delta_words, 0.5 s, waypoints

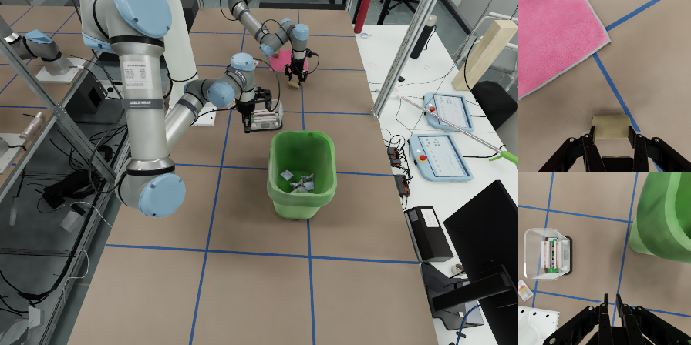R -57 816 786, 0 100 0, 9 0 -100, 20. L 202 994 1326, 0 100 0, 84 0 -54, 61. Camera 1021, -1 82 57, 100 1 0

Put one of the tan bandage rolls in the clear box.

R left 1 near 1 tipaway 0 close 1 L up 38 away 2 tipaway 0 close 11
